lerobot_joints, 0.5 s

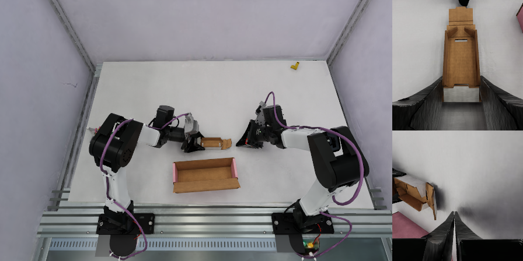R joints 16 97 41 4 -29 36, 306 -114 18, 38 60 -70, -3 -75 -66, 0. L joints -22 114 48 23 63 40, 309 31 18, -2 -95 -30, -100 2 0, 45. Camera -167 21 946, 50 4 -87, 0 -100 -4
{"right_j1.pos": 16.1, "right_j2.pos": 97.1, "right_j3.pos": 41.2, "right_j4.pos": 3.5, "right_j5.pos": -28.9, "right_j6.pos": 35.9, "right_grip.pos": 0, "left_j1.pos": -21.6, "left_j2.pos": 114.1, "left_j3.pos": 47.9, "left_j4.pos": 22.8, "left_j5.pos": 63.0, "left_j6.pos": 40.4, "left_grip.pos": 52}

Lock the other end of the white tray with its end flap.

{"right_j1.pos": 17.3, "right_j2.pos": 98.5, "right_j3.pos": 42.6, "right_j4.pos": 4.5, "right_j5.pos": -28.7, "right_j6.pos": 37.4, "right_grip.pos": 0, "left_j1.pos": -21.9, "left_j2.pos": 114.4, "left_j3.pos": 48.2, "left_j4.pos": 22.3, "left_j5.pos": 62.9, "left_j6.pos": 40.0, "left_grip.pos": 40}
